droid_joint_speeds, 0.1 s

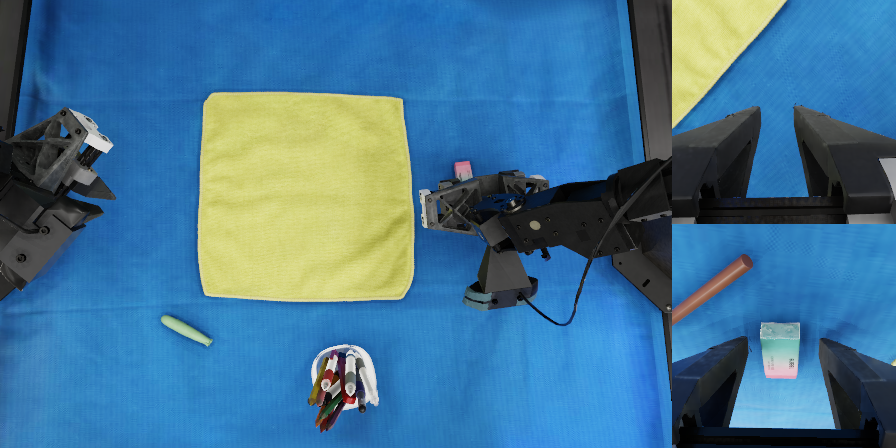R joints 6 6 46 -37 44 -64, 59 -185 19, 41 6 -91, -14 99 0, 39. L joints 0 -42 52 0 58 45, 0 250 168, 0 -37 -93, -70 66 -27, 17. Camera -162 4 791, 22 -1 -98, 1 -100 2

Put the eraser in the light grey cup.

[-0.01, 0.04, 0.01, -0.03, -0.04, 0.03, 0.41, 0.00, 0.00, 0.00, 0.00, 0.00, 0.00, 0.74]
